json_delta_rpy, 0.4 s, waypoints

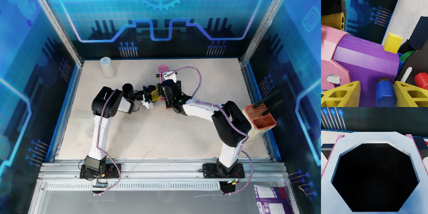R 432 -36 158, 89 14 -43, 16 -99 1, 73. L 423 13 78, 14 -99 1, -30 -5 -95, 36. Camera -164 -8 951, 49 1 -87, 0 -100 -2

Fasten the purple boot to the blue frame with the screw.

{"right": {"position": {"x": -1.8, "y": 1.8, "z": -1.4}, "rotation": {"roll": -0.6, "pitch": 0.9, "yaw": 0.4}, "grip": 0.65}, "left": {"position": {"x": 0.9, "y": 1.0, "z": -5.6}, "rotation": {"roll": 0.5, "pitch": 1.5, "yaw": 0.6}}}
